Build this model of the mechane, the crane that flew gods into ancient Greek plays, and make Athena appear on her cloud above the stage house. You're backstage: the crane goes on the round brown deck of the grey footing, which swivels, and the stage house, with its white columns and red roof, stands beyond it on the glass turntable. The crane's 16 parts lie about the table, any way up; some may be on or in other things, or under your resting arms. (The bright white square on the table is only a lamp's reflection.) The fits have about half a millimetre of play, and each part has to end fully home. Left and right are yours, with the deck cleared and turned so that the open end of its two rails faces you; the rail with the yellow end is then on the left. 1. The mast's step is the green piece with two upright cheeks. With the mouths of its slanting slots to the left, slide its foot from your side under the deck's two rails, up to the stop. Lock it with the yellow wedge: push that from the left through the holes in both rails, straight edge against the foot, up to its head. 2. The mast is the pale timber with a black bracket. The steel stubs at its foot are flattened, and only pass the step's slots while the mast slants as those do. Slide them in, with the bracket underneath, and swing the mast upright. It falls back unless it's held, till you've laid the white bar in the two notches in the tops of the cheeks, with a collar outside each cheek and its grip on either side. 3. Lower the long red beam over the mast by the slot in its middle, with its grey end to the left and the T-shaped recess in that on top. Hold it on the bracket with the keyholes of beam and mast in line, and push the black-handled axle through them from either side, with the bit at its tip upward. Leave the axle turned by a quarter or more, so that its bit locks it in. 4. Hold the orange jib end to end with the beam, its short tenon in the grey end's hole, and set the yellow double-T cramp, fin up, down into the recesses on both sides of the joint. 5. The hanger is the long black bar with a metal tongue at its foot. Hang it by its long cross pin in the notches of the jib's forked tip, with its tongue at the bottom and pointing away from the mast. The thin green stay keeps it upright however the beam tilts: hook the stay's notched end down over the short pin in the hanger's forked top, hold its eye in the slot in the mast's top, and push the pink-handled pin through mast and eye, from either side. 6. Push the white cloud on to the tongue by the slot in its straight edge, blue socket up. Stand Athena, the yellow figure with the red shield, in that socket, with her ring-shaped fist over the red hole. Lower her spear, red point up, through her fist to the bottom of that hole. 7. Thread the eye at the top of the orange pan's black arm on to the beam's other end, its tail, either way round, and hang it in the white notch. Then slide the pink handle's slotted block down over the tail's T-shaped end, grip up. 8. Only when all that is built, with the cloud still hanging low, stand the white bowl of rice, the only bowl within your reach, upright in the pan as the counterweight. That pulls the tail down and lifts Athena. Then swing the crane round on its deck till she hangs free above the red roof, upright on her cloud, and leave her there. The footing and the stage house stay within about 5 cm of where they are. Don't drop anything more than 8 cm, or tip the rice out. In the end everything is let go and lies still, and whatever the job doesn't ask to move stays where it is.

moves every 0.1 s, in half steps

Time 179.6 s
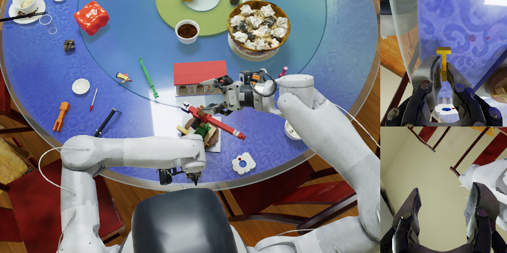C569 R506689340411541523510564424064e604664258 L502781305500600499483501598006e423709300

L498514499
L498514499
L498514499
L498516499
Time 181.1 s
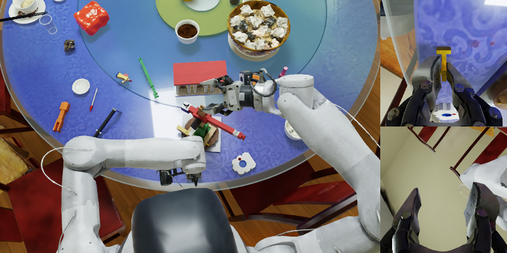C569 R506689340411541523510564424064e604664258 L502784305500600499483501599007e424711300

L499498502500500500516
L499498502500500500513
hold
hold
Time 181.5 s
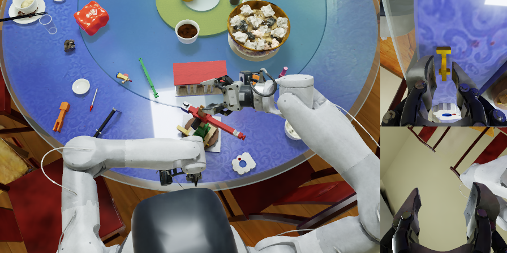C569 R506689340411541523510564424064e604664258 L502784305500600499483501599021e423711300

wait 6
L500478500
L500456500
L502446501
L502446501
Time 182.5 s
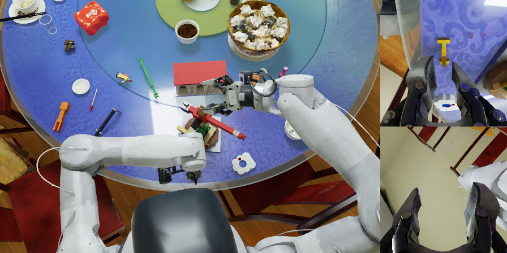C569 R506689340411541523510564424064e604664258 L501776305499600499483501599021e423707300

L487470527512502503500
L470494552522502505500
L458508561523502507500
L473506534513502505500
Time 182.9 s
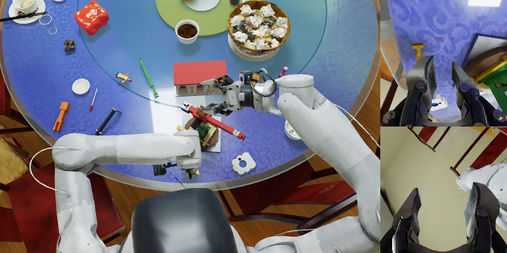C569 R506689340411541523510564424064e604664258 L496774314496599511484488598021e419704300

L475506535515502506500
L466508551521504506500
L457508558522502509500
L473506534515502506500e494468500
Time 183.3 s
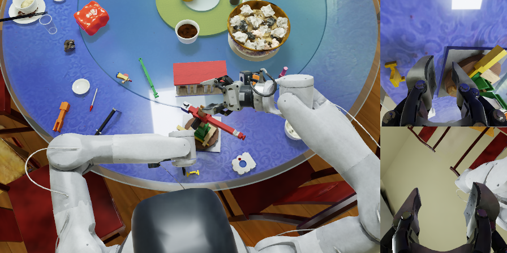C569 R506689340411541523510564424064e604664258 L490775324492597525486474596021e417702299

L476506533515502506524e496464498
L464506552522502509524
L456508560524502510515
L471508534513502505500
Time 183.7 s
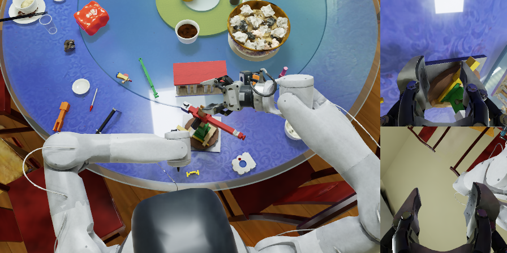C569 R506689340411541523510564424064e604664258 L483776334488592538489460591045e415697299

L474506532513502505500e499472497
L466506551520504508500e499464497
L455504562525504512500
L471506534515502506500
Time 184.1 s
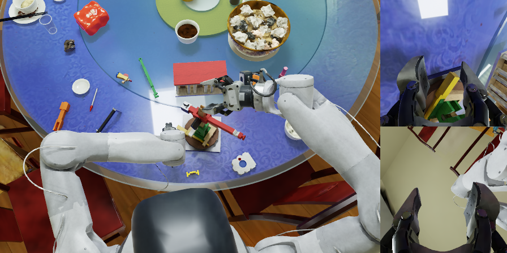C569 R506689340411541523510564424064e604664258 L477776344485585551494448585045e415692298

L469502533513506505500
L462496549520510510500e492476494
L455496553520508510500e493474495
L453490552521512513500
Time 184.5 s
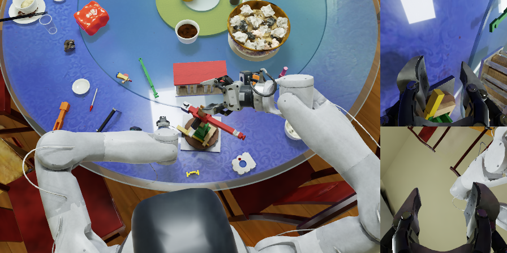C569 R506689340411541523510564424064e604664258 L470775354484576563502437577045e412689297

L449486550520516515500
L458488539517514511500
L458484539517514511500
L454482544518518514500
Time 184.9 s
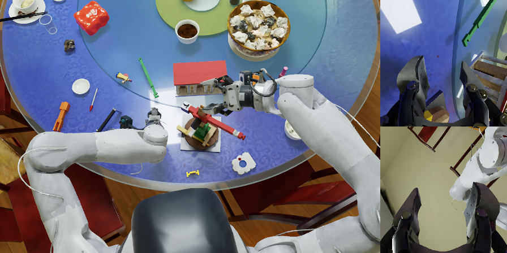C569 R506689340411541523510564424064e604664258 L462771364486565575517427566045e408686295

L458486535514514512500
L458486535513514512500
L458480543516520513500
L456484538514514512500
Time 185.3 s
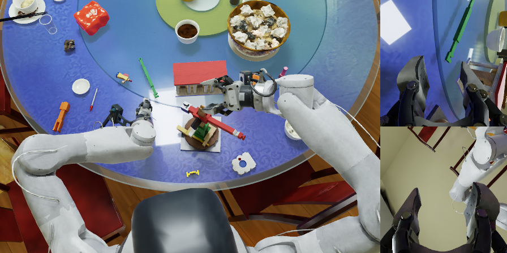C569 R506689340411541523510564424064e604664258 L454767372491555583531422555045e403684292

L453486535514514514500e468502483
L450482538515520517500e463502479
L454492527511514511500
L453492520507518514500
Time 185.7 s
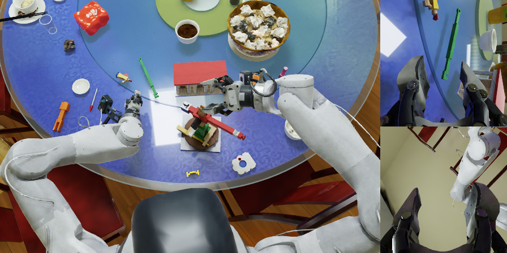C569 R506689340411541523510564424064e604664258 L446763379498546589545421542045e397683288

L446488521509526521500
L429490516505526526500
L430498506500526526500
L434494503500526526500e461488463
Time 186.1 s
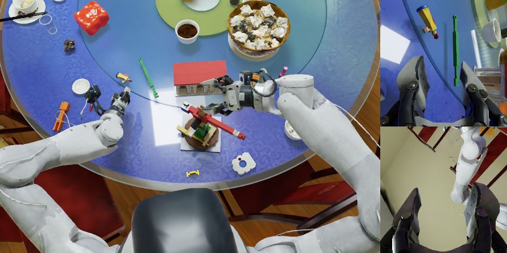C569 R506689340411541523510564424064e604664258 L434761382509544589566430527045e391679282

L433496501500526526500e462492461
L433496501500526526500
L433496501500526526500
L429500495496524524500
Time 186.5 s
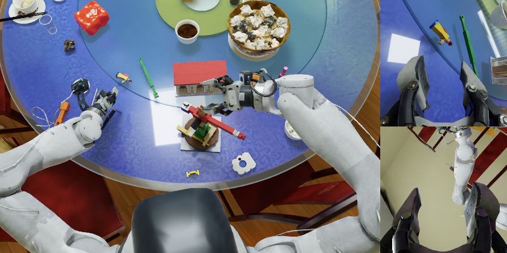C569 R506689340411541523510564424064e604664258 L422761381519547586582444512045e385677275

L424506486494524526500
L446504489495514517500e480498475
L449508483492508514500e478500474
L449512472489512517500
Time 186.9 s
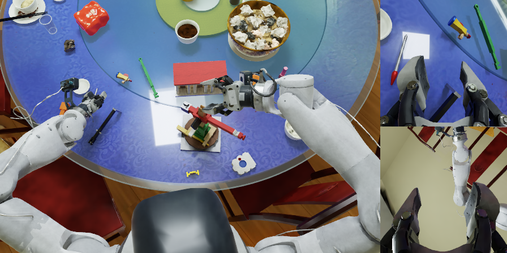C569 R506689340411541523510564424064e604664258 L411762378523554581590457504045e381675270

L438512472491512518500
L437516468489512517500
L435520465486510518500
L435520463486508518500
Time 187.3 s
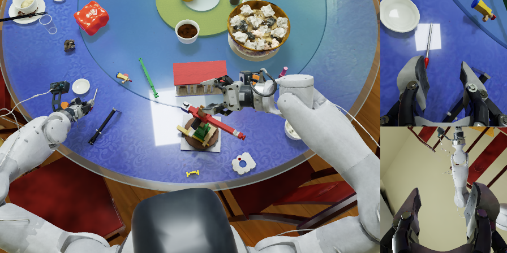C569 R506689340411541523510564424064e604664258 L398766371522564574595469499045e379674265

L460512477491506511500e487504479
L458512476491506511500e486506481
L449514471489510515500
L437518463486510518500
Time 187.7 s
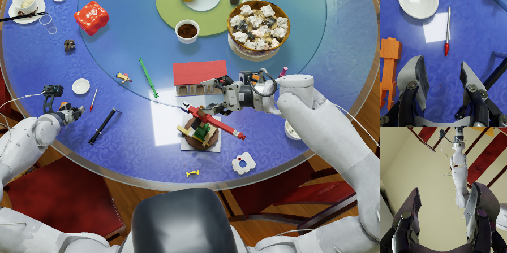C569 R506689340411541523510564424064e604664258 L389768365519572567598478495045e377673262

L459512474491504511500
L458512476491506511500
L449518466487510516500
L437520463486508518500e492504488
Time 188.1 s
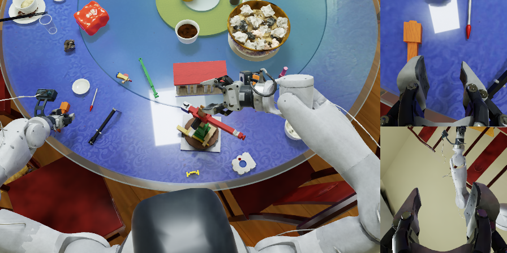C569 R506689340411541523510564424064e604664258 L379771359515579560599488491045e377673260

L460512475491506511500e491506490
L468510483493504508500
L469510481492506510500
L467512480492506510500
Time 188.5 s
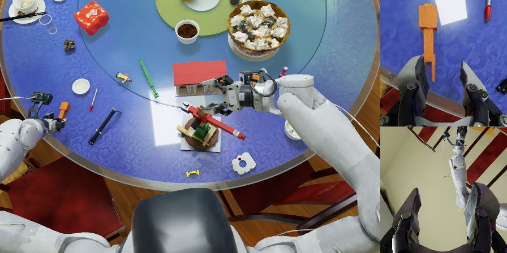C569 R506689340411541523510564424064e604664258 L372773355512583555599494488045e376673259

L475510483494504508500
L479508487495504507500
L486506488496504505500
L487506490496502505500
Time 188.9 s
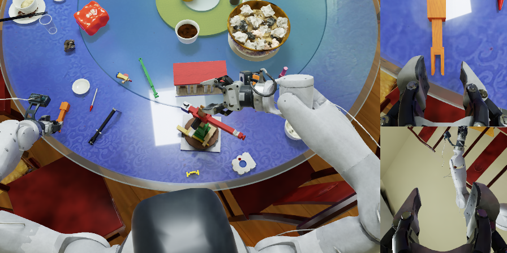C569 R506689340411541523510564424064e604664258 L368774353510584553599498485045e376673259

L489506491
L489504491497504503500
L487506488496504505500
L487506490496502505500
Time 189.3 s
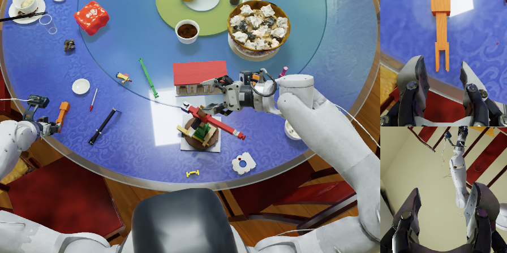C569 R506689340411541523510564424064e604664258 L366775352509585551599499484045e376673259

L493504495
L497502497
L500504496
L502504496
L502504496
L502504496
L502504496
L502504496
L499502497
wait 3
L501516509
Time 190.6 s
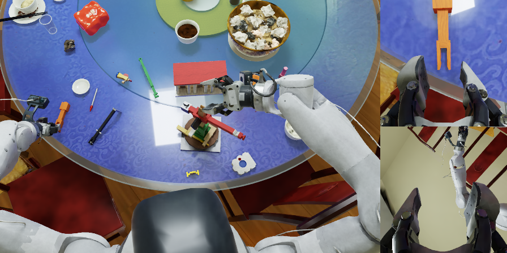C569 R506689340411541523510564424064e604664258 L365776351508586550599500483045e376673260

L500526515
L504526517
L504516512
L504512510
